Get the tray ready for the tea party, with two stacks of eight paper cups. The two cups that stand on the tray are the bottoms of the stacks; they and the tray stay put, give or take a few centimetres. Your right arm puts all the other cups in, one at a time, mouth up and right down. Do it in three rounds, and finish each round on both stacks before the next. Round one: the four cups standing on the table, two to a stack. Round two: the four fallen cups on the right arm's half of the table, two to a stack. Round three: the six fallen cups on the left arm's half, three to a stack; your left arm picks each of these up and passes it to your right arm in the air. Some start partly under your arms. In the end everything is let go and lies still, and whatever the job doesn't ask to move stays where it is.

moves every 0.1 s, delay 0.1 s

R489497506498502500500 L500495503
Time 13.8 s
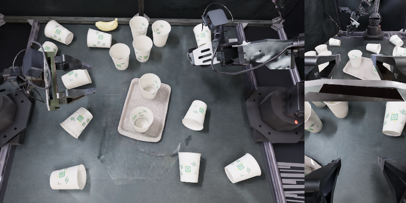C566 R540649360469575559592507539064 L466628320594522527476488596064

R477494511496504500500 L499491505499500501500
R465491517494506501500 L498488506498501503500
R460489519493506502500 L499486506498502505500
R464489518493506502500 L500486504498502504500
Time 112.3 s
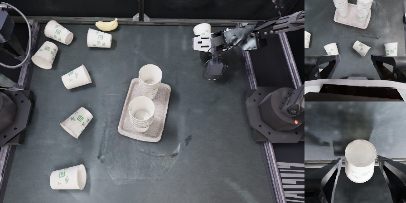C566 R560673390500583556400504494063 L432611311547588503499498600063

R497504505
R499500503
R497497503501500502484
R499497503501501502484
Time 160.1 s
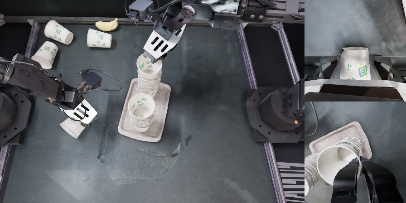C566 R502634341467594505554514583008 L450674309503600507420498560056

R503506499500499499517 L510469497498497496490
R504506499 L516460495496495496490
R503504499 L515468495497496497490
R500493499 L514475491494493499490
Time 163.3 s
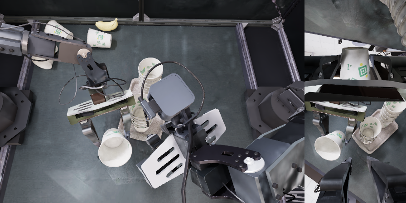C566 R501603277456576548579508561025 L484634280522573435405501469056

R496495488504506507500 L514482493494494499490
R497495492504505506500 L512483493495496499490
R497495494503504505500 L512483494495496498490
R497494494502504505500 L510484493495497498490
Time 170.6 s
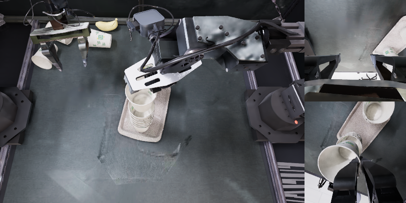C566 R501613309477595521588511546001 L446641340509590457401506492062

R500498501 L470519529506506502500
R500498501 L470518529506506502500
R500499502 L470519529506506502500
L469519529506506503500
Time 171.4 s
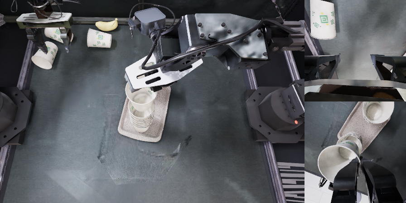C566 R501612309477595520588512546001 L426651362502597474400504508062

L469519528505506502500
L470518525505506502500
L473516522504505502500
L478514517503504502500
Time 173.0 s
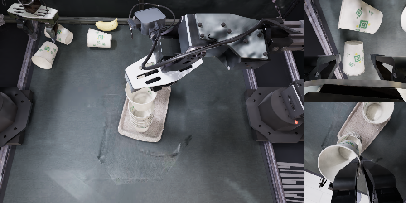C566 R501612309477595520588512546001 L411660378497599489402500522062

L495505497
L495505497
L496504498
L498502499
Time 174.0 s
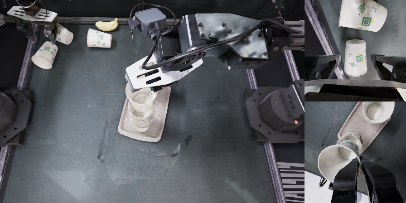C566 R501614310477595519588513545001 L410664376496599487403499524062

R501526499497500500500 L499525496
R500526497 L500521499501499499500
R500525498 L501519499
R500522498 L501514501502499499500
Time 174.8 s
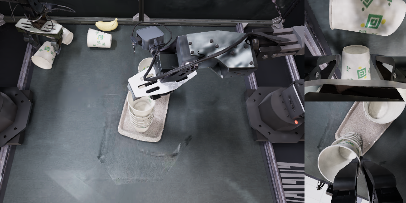C566 R501627310476596516588515545001 L410675376496599488403499523062

R498514499500500500500 L500500499500500500484
R499510500 L500500500500499500491
R500510500 L501500500501499500491
R501508500500501499525 L501491502501500499491
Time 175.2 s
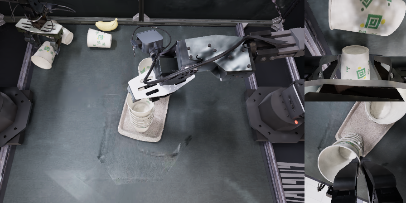C566 R500629309474595516588516545001 L410675376496599488403499524056

R501507500500501499525 L502482504502500499490
R501507500500501499517 L509470506502498498490
R501506500 L515461509502496496490
R500505500 L515468509502497496490
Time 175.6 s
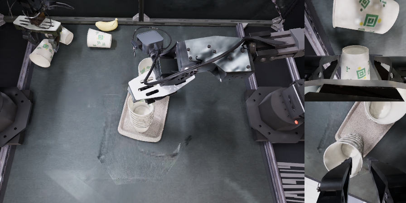C566 R500629310474595516588516545024 L411667377498599487402501521056

R499496500500500500505 L523474505499494495490
R497486499500500501505 L533475503496491493490
R496485500 L531479502496493494490
R495474503501499503500 L533481501495492493490
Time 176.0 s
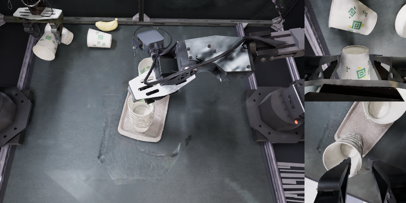C566 R501628310475595516588515544029 L419660378505598483401507512056

R495467506501499503500 L537480501494490492490
R495465508502499504500 L535481501494490492490
R499471521506499504500 L537480501494490492490
R504478533510499504500 L539478500494489491490
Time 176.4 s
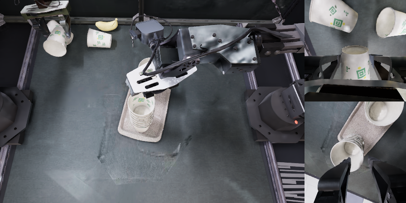C566 R500620312474595519587515546029 L429655378516596477401516498056

R506482536510499504500 L537479501495490492490
R504484538512498505500 L536479501495491492490
R502486540513498506500 L537478502495491492490
R500484541514497507500 L537479501494490492490
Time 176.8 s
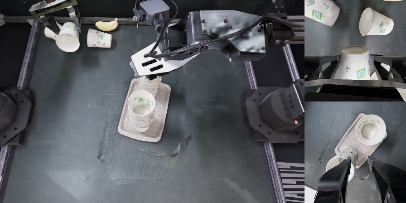C566 R500615324468590531586514549029 L440649379528592473404524483056

R500484543515497506500 L538477501494490491490
R500484544515497506500 L539477501493490491490
R500485542515497506500 L538477501493490491490
R500484543515497506500 L538476501493491491490
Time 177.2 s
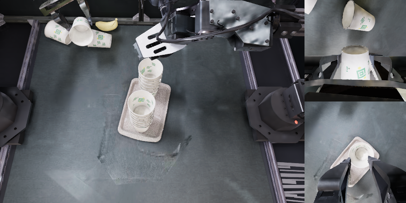C566 R500611339461581544583511554029 L452643380541586470411531467056

R500482542515497506500 L539475501494491491490
R501483543515497506500 L538475500494491492490
R501483543515497506500 L539474500494491491490
R501482543515497506500 L540473501493491491490
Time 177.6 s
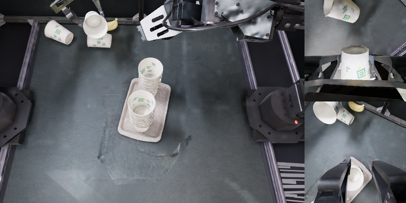C566 R499607353454569555581507559029 L463636381552579468419535453056

R501483541515497506500 L539473502493491491490
R499481538516496506500 L540472501493490491490
R496479532515495506500 L538472501494490491490
R495481526513495506500 L535474500495492492490
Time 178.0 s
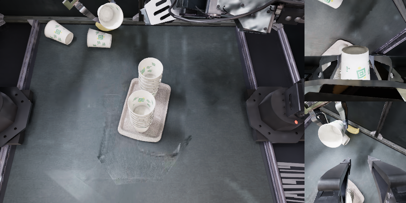C566 R498602366446555564578503563029 L475629382563571469429536439056

R496485518510496504500 L526479500497495493490
R499489510505498502500 L521480499497496494490
R500493503 L518481499497496495490
R500495502 L517481498498496495490
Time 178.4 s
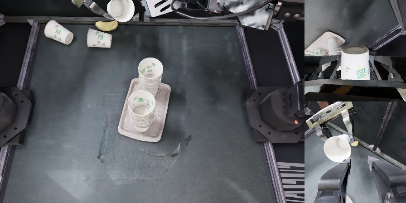C566 R497599370443549566576500566029 L481625383569566470436536433056

R500495501 L515482497499497496490
R500495501 L513483498499498496490
R501495501 L513483497499499496490
R500496501 L511484498500498496490
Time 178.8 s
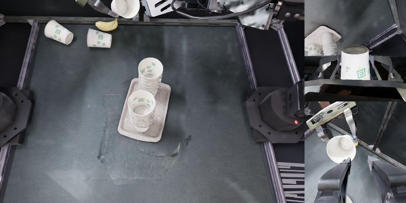C566 R497599370443549566575500566029 L484622383571564471439536429056

R500495501 L511485497500498497490
R499498500 L511485497500498497490
R499497500 L509485496500500497490
R499498500 L507487497501500497490
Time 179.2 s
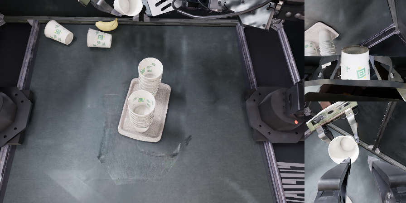C566 R497599370443549566575500566029 L486621383573562472442535427056

R499498500 L505487498502501497490
L505488498
L504488498
L504489497
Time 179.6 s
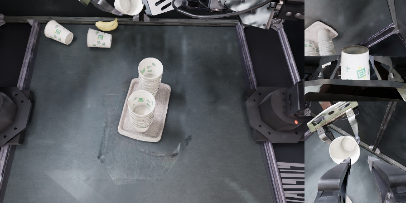C566 R497598370443548566575500566029 L487620383574562472442536427056

L503491498
L502492499
L501494499
L500496499
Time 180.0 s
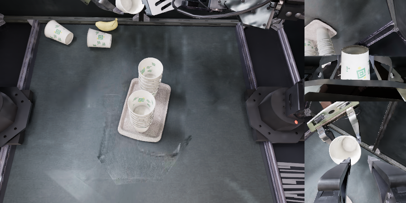C566 R497598370443548566575500566029 L487619382574561472442537427056

L500497499
hold
hold
hold
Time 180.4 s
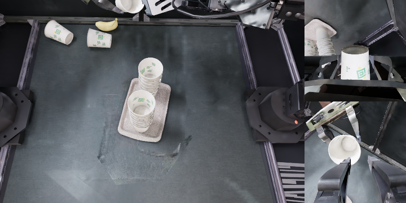C566 R497598370443548566575500566029 L487618382574561472442537428056

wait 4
R496506507
R493512515499501499500
R490519519
R489522519
R488522515499499498500
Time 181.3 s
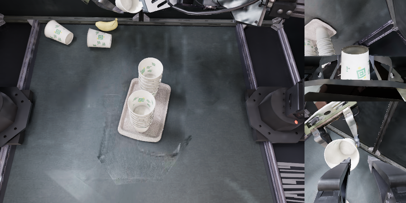C566 R494602376443549566576500565029 L487618382574561472442537428056

R489521514
R490515511
R491512508500499500500
R493509504
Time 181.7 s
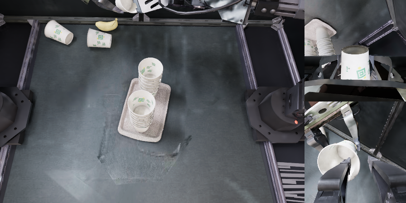C566 R491606379443549565575500566029 L487618382574561472442537428056

R496506503
R499505501499500500471
R499506501499500500471
R500505501499501500485
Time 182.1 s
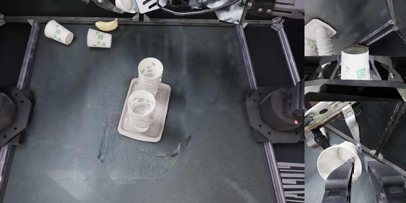C566 R490606379442549565575500567002 L487618382574561472442537428056

R500506501
R500505501
R500505501
R500504500 L500499501499499500514
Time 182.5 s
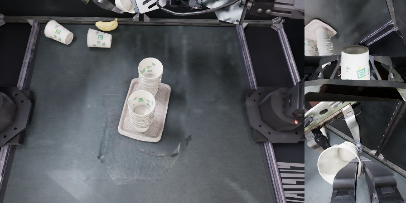C566 R490607379442549565575501566002 L487618382574561472442537428056

R500503501 L501499500499499500508
R501503500 L501499499499500500506
hold
R500498499
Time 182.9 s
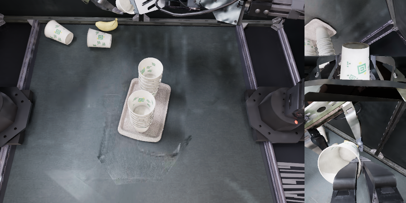C566 R490608380443550565575501566002 L487618382574561472442537427062

R500498498
R500498499 L494493505501499500500
L486488509
L477482514502498500500
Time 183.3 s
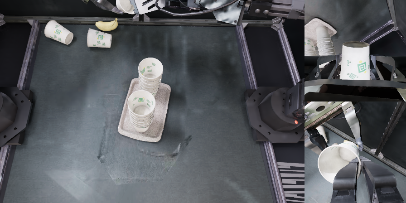C566 R490608380443550565575501566002 L486615382574561472442537428062

L468478519502497500500
R500498499 L470480520502497500500
R503497495499499499499 L467496514501497506500
R507497493498499498499 L464510509501496511500
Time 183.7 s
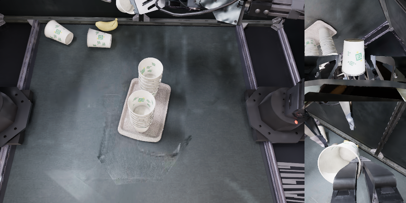C566 R491608379443551565575501566002 L475610387573564475443537427062

R507497493 L470513505501497510500
R508498488495500497499 L471522504501496513500
R508499481493499495499 L470531503501495516500
R506499481493499495499 L473529503501495514500
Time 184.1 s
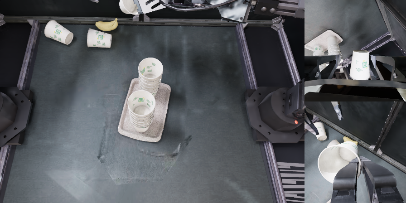C566 R494608377446556562575500566002 L467615388565573479441531425062

R503494475491497496499 L472531504502495515500
R503492471489497495499 L469534504503495517500
R502492474490497495499 L472532504502495515500
R503494473489497495499 L471533504502495515500
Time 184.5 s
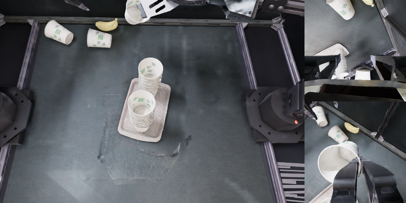C566 R496608369449567554574502567002 L458625389553584484441523423062

R504495470487496494499 L469535503502495516500
R504495472488496494499 L471531504502496515500
R505495472488496494499 L470532504502496516500
R505495471487496494499 L467534504503495517500
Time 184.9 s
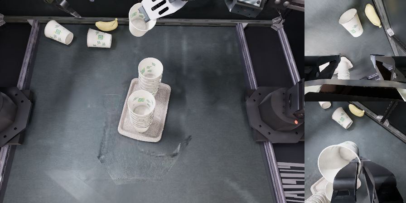C566 R499608359455580540572506569002 L448635390537593490442514420062

R505496472488496494499 L469533504503496516500
R505500472488496493499 L468532504503496516500
R505505470487495492499 L467534503503496517500
R504508472488495492499 L468533502502496516500
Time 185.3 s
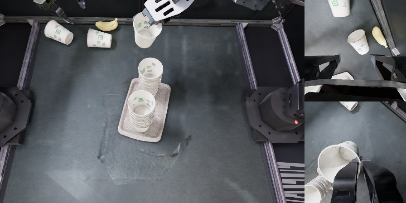C566 R502607351460587528570509571002 L439643392522597495445509417062

R503512473488496492499 L467533502502497516500
R503515476489496492499 L468533502502497516500
R503515478490496492499 L470531501501497515500
R501512483493497494499 L476527499500498512500
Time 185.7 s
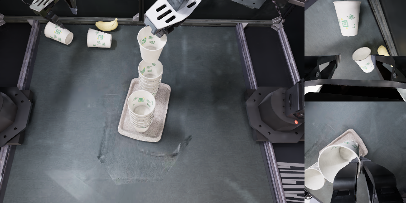C566 R505612344469594515569512572002 L430650393507600500448504414062

R499507489496498497499 L480524500500499510500
R497503494 L483522500500499509500
R497502497 L485522500500499508500
R497503497 L486520500500499508500
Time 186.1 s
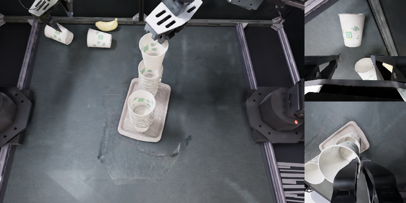C566 R506613342471595512568512572002 L425655395499600503451502413062

R496502498 L487519499499500507500
R497503497 L488517498499500506500
R497501498 L488517498499500506500
R498501498 L487517499499500506500
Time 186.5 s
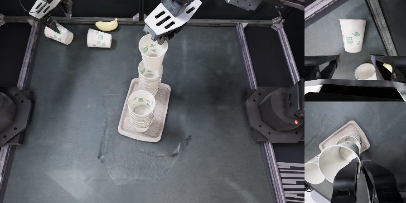C566 R505613341471595511568512572002 L423657395496600504451502413062

L488516498499500506500
L490513497498500505500
L492511497498500504500
L493512496498500503500
